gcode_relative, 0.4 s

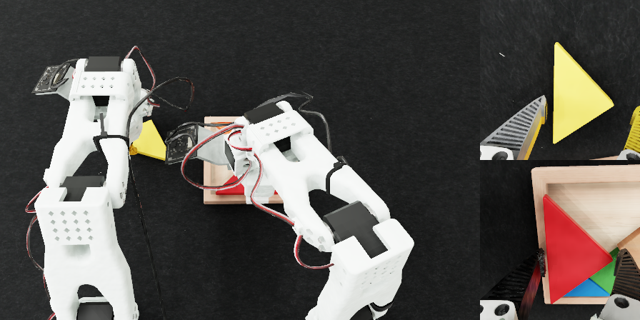R 200 -32 25, -2 0 -100, 100 1 -2, 47. L 261 115 26, 0 1 -100, 95 -31 -1, 56. Camera -17 5 540, 43 -4 -90, -2 -100 3

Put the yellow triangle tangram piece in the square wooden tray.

T1 G91 G1 X0.0 Y0.0 Z0.0 A0.0 B0.0 C0.0 S59.1
T2 G91 G1 X0.0 Y0.0 Z0.0 A0.0 B0.0 C0.0 S56.8
